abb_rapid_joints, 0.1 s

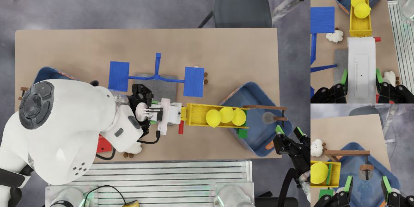R joints 17 -67 -26 -167 -40 140 26, 390 -458 253, 67 -5 -74, -8 -100 -1, 53. L joints -11 -2 -21 -99 -28 109 70, 456 -9 336, -4 -49 -87, -100 8 0, 47. Camera 460 -8 931, 3 -2 -100, -1 -100 2
T_ROB_R: MoveAbsJ [16.9,-66.5,-25.6,-166.6,-39.5,140.2,26.4], vmax, fine, tool0;
T_ROB_R: g_MoveTo 52.9;
T_ROB_L: MoveAbsJ [-11.1,-2.2,-21.4,-99.0,-27.7,109.4,70.4], vmax, fine, tool0;
T_ROB_L: g_MoveTo 46.8;

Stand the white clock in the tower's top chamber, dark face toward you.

T_ROB_R: g_MoveTo 53.1;
T_ROB_L: MoveAbsJ [-11.1,-2.5,-21.5,-102.8,-28.4,112.7,72.0], vmax, fine, tool0;
T_ROB_L: g_MoveTo 6.9;
